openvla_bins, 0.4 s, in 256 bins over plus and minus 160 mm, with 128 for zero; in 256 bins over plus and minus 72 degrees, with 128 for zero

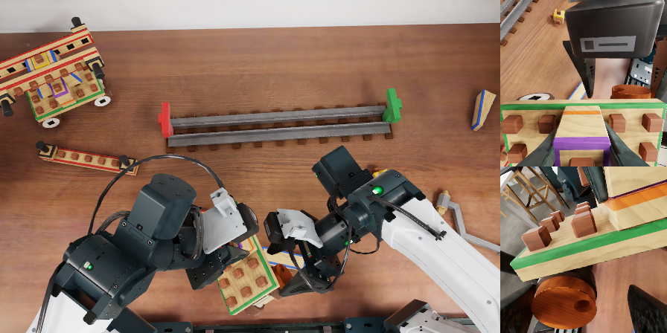R 50 168 677, -72 59 36, -21 -68 70, 77. L -21 123 646, 68 10 73, 41 78 -48, 31. Camera 898, -1 -35 -94

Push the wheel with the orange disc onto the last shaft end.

143 117 122 128 129 128 210 128 129 128 128 128 128 0
